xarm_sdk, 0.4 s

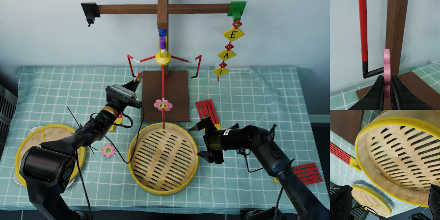R 239 -103 186, 21 58 -79, -84 -31 -45, 77. L 458 111 176, 86 -49 -14, -49 -87 4, 6. Camera 0 -10 949, 41 1 -91, 0 -100 -1
right.set_servo_cartesian([238.7, -103.3, 185.6, -149.9, 24.9, -56.2])
right.set_gripper_position(659)
left.set_servo_cartesian([457.8, 110.9, 176.2, 163.5, -81.8, -13.0])
left.set_gripper_position(48)

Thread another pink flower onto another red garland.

right.set_servo_cartesian([238.7, -103.3, 185.4, -150.0, 24.9, -56.3])
right.set_gripper_position(665)
left.set_servo_cartesian([464.3, 122.7, 174.2, 207.1, -79.8, -53.1])
left.set_gripper_position(0)
